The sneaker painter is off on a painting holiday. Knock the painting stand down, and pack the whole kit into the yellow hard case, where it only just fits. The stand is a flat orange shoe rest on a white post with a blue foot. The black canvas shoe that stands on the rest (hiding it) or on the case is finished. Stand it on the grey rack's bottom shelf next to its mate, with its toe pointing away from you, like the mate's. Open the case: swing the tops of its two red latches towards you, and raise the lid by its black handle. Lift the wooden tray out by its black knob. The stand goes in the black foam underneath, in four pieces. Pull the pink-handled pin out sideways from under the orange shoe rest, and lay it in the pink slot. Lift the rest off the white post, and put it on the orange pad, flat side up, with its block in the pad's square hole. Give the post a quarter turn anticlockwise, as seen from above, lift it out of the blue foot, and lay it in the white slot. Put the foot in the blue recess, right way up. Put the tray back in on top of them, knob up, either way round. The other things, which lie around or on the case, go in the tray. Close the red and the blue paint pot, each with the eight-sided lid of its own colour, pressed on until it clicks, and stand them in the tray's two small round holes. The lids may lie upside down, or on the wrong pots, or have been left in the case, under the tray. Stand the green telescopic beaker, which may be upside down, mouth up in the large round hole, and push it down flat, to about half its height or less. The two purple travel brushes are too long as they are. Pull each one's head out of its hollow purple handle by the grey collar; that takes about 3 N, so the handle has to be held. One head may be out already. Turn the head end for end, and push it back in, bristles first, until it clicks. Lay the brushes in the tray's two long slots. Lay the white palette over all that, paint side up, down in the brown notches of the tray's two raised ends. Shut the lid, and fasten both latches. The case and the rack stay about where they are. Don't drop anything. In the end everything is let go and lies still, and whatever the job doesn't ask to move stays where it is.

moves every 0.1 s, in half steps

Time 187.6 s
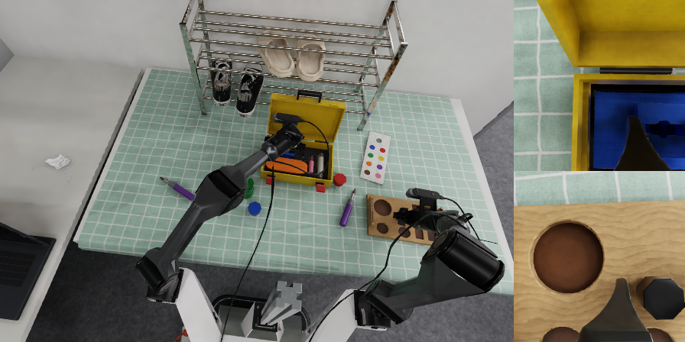C559 R631722337507590542598501482049 L531715402501589545598507483036

R496500505 L496526499496500505490
R495500502500498500460 L496522499
R495500502500498500460 L496516499
R497500503500498500466 L498510499
R497500501500498500475 L498506499
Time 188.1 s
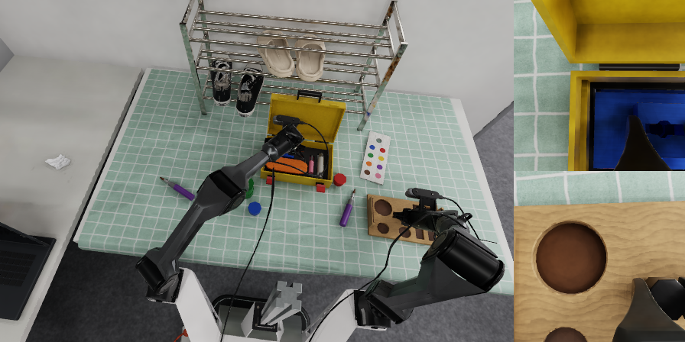C559 R631722337507590542598501482026 L531717402500590544598508483036

R497500501500498500475 L498506499
R497500501500498500475 L496508499
L502508501500500500490
L507506505503500499490
L512504508506500496490
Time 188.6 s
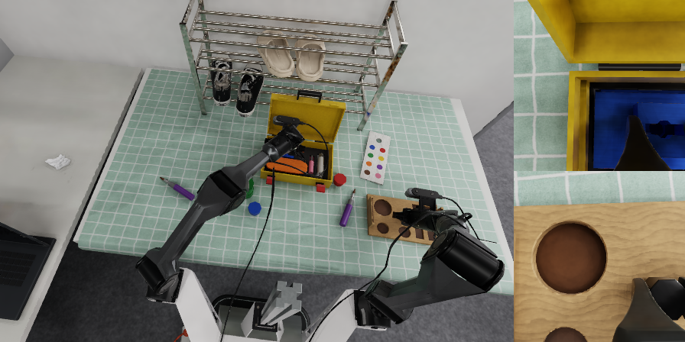C559 R631722337507590542598501482026 L531718402500590544598508483036

L515502512506500494490
L511504510506500496490
L507506509
L508506507
L508504507
L506506506506500496490
L506506506509500493490
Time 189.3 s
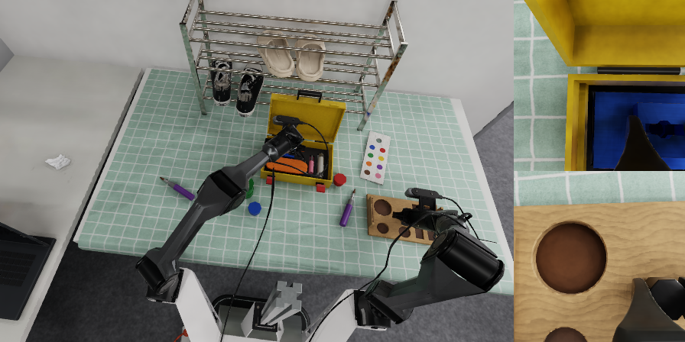C559 R631722337507590542598501483026 L531718403501589545598507483036

L504506506512500491490
L505506504512500490490
L503506503512500490490
L503506503512500491490
L503506503512500491490
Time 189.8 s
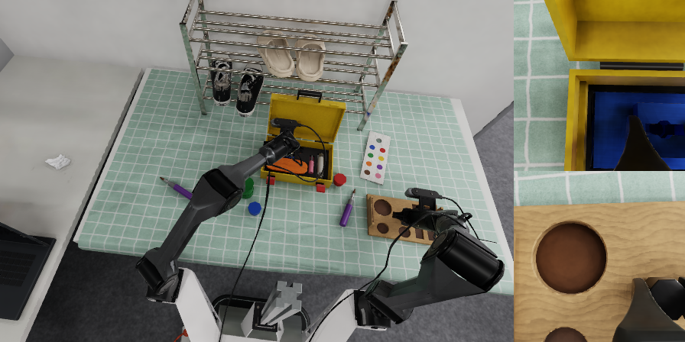C559 R631722337507590542598501483026 L531719403505586550599503484036

L501506503512500491490
L499504502507500492490
L499502502504500495490
hold
hold
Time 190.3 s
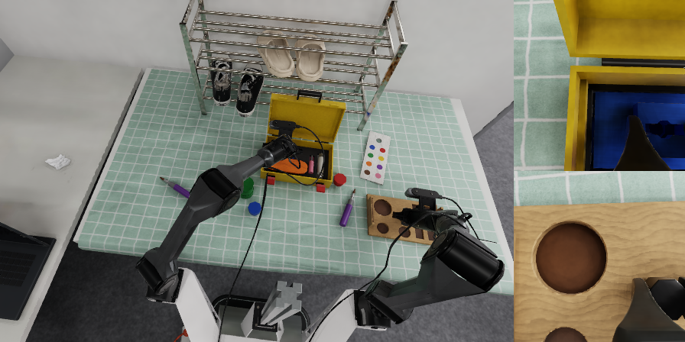C559 R631722337507590542598501483026 L531719403508584553599501484036

hold
hold
R503484503504500495490 L499502502503500499514
R506468506509500493490 L500500500502500501509
R489454517509500493490 L502500501500500500508
